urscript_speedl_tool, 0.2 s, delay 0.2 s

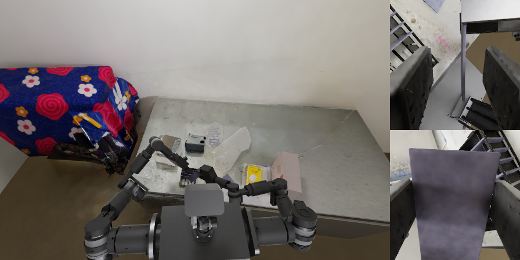R 35 1099 506, -55 64 54, 42 77 -48, 46. L -34 1062 511, 63 74 -23, 52 -62 -59, 31. Camera 1246, 0 79 62, 100 0 0

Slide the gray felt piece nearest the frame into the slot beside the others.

speedl(in_tool([-0.002, -0.073, 0.010, -0.02, 0.01, 0.01]), a=5) # right
rq_move(137) # right
speedl(in_tool([0.000, 0.000, 0.000, 0.00, 0.00, 0.00]), a=5) # left
rq_move(165) # left
